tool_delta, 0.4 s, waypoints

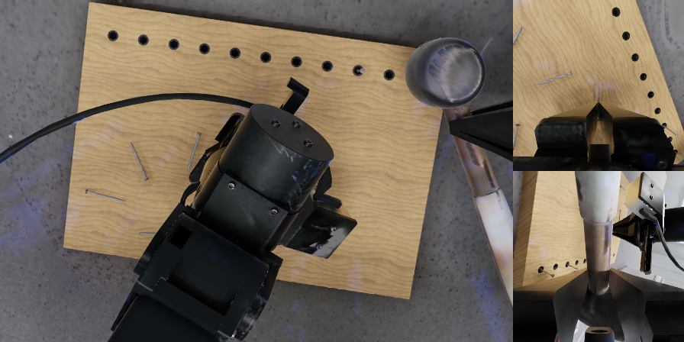R 139 588 -46, -87 49 -8, -47 -87 -16, 20. L -40 658 -61, 2 96 28, 57 -24 78, 1. Camera 708, -4 99 -14, 100 5 0

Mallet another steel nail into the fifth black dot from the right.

R500500500500500500480 L504533492464455421499
